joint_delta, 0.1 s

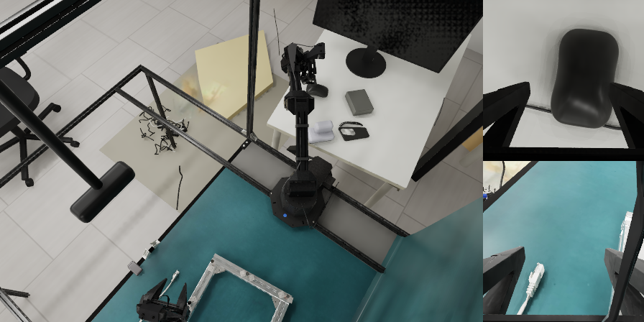R joints 19 10 51 -6 -42 -2, -155 -44 115, -36 87 -33, 91 41 8, 62. L joints -142 61 -57 -40 90 97, -255 1009 84, 53 37 -77, 54 -84 -3, 61. Camera 95 -17 1220, -28 37 -89, 80 60 0

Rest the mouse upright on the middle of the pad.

L499501496500503500501
